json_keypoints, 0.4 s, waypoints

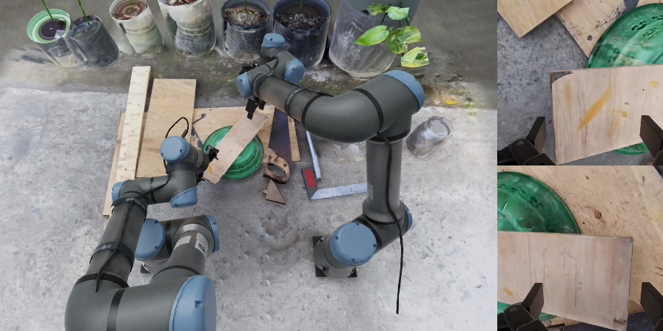R 551 -14 95, -29 19 -94, 79 -51 -34, 88. L 292 154 96, 28 -19 -94, 79 -51 34, 87. Camera -196 4 1071, 46 0 -89, 2 -100 1
{"right": {"points": [586.0, -36.6, 207.6, 508.9, 13.1, 113.4, 593.7, -41.9, 76.5]}, "left": {"points": [258.6, 175.8, 208.6, 334.8, 126.2, 113.7, 250.0, 180.9, 77.6]}}

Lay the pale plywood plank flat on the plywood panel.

{"right": {"points": [583.6, -35.4, 194.8, 506.5, 14.3, 100.5, 591.2, -40.9, 63.6]}, "left": {"points": [260.7, 174.8, 195.9, 336.8, 125.4, 100.9, 252.0, 180.0, 64.9]}}
